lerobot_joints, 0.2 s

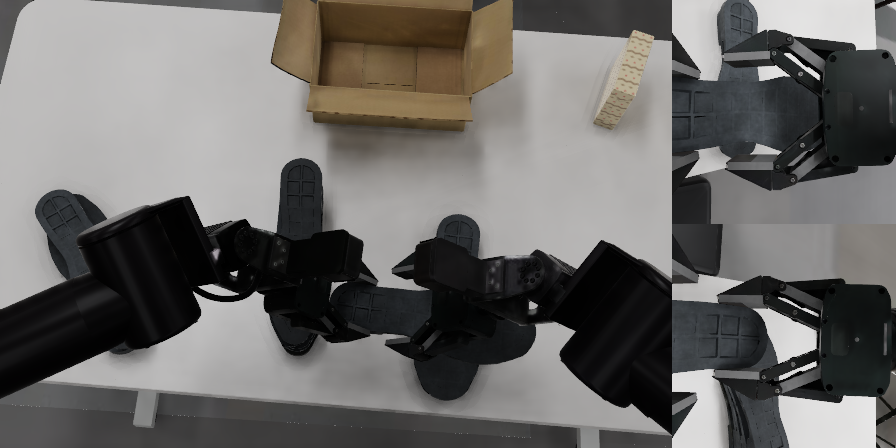R joints -52 -46 69 -107 -31 31 44, 407 -25 152, -3 70 -71, 100 4 1, 79. L joints -45 45 -62 -111 26 37 -43, 404 17 149, 1 -71 -71, -100 0 -1, 55. Camera 142 6 1094, 36 5 -93, 15 -99 0
{"right_j1.pos": -51.8, "right_j2.pos": -46.4, "right_j3.pos": 69.2, "right_j4.pos": -106.8, "right_j5.pos": -30.6, "right_j6.pos": 30.8, "right_j7.pos": 43.6, "right_grip.pos": 74, "left_j1.pos": -45.2, "left_j2.pos": 45.4, "left_j3.pos": -62.4, "left_j4.pos": -110.6, "left_j5.pos": 25.9, "left_j6.pos": 37.0, "left_j7.pos": -43.0, "left_grip.pos": 51}

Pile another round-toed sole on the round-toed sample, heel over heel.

{"right_j1.pos": -51.5, "right_j2.pos": -46.1, "right_j3.pos": 69.3, "right_j4.pos": -106.5, "right_j5.pos": -30.5, "right_j6.pos": 30.5, "right_j7.pos": 43.4, "right_grip.pos": 75, "left_j1.pos": -45.2, "left_j2.pos": 45.4, "left_j3.pos": -62.4, "left_j4.pos": -110.6, "left_j5.pos": 25.9, "left_j6.pos": 37.0, "left_j7.pos": -43.0, "left_grip.pos": 25}
